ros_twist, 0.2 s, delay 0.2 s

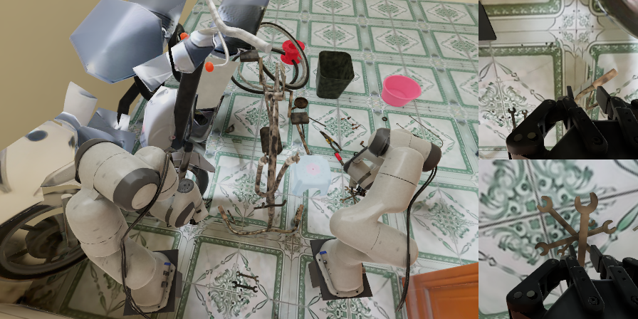R 389 -711 80, 0 -1 -100, 90 -44 1, 27. L 235 209 278, -1 0 -100, 96 -27 -1, 39. Camera -167 18 1434, 53 -2 -85, -7 -100 -2

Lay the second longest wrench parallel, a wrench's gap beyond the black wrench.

right_twist: {linear: {x: 0.000, y: 0.001, z: 0.002}, angular: {x: 0.00, y: 0.00, z: 0.00}}
right_gripper: {position: 0.000}
left_twist: {linear: {x: 0.000, y: 0.000, z: 0.000}, angular: {x: 0.00, y: 0.00, z: 0.00}}
left_gripper: {position: 0.038}
